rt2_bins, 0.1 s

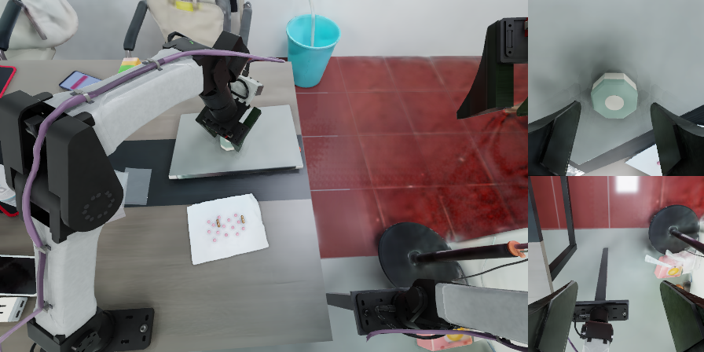R 278 -363 305, 46 -3 -89, -1 -100 2, 87. L 411 61 54, 20 -16 -97, -62 -79 1, 74. Camera 59 -2 564, 43 -5 -90, -6 -100 3

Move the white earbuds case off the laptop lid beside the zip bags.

0 128 128 128 128 128 128 0 128 128 128 128 128 128 37
